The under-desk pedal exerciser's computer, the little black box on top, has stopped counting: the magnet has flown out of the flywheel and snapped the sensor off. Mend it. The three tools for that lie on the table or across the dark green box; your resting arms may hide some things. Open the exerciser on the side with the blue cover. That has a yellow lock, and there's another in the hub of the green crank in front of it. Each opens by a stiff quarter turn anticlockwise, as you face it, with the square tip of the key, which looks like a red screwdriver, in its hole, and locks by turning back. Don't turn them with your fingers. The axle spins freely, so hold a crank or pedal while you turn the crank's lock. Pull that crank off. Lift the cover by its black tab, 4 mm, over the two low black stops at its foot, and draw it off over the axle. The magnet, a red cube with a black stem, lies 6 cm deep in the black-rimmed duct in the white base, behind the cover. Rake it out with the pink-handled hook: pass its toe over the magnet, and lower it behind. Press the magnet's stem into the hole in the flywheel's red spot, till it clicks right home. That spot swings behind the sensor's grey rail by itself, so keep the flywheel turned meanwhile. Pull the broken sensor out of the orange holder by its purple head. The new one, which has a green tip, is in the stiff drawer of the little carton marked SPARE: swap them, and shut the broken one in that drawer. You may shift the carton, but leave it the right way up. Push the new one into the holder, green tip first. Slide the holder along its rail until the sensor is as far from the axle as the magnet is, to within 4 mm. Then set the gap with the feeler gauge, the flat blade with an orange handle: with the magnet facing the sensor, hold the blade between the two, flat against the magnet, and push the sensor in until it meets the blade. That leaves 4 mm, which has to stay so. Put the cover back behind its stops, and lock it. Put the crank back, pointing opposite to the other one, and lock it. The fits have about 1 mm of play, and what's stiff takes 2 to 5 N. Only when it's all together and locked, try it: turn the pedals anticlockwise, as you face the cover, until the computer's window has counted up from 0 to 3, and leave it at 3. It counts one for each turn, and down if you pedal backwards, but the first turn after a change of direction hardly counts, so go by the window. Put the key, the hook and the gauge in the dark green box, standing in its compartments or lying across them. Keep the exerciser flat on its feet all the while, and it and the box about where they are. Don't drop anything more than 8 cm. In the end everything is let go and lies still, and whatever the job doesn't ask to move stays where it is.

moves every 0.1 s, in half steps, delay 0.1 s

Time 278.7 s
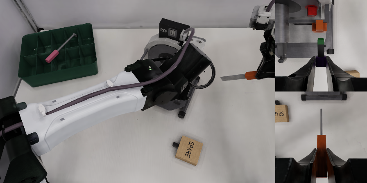C560 R567610324449582526544499590016 L524631331533569564590497457017

L499524506
L499522506
L498518508
L500518509
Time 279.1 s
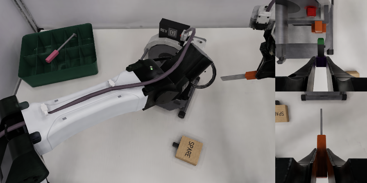C560 R567610324449582526544499590016 L524632331533569564590497457017

L498516508500502504490
L499512506
L497506505
L497506505
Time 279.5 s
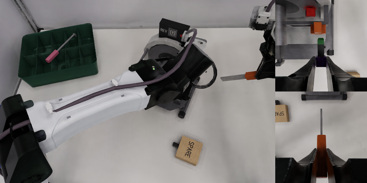C560 R567610324449582526544500590016 L524634332532570564590498457017

L498506508
L498506508
L498506508
L501506507
L502504505
L503504506
